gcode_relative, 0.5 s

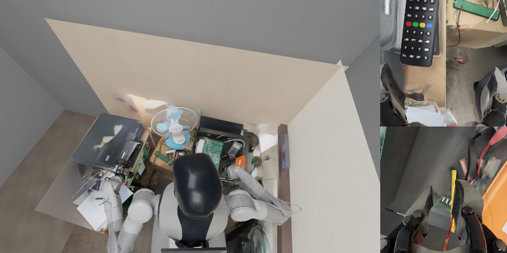R 327 -283 63, 45 5 -89, 21 -98 5, 25. L 289 464 136, 69 -16 -71, -23 -97 0, 113. Camera -111 16 1399, 53 -1 -85, -1 -100 0

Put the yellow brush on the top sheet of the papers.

T1 G91 G1 X-3.3 Y-2.1 Z-6.8 A0.0 B0.0 C0.0 S24.1
T2 G91 G1 X5.5 Y-2.3 Z-1.9 A0.0 B0.0 C0.0 S113.0
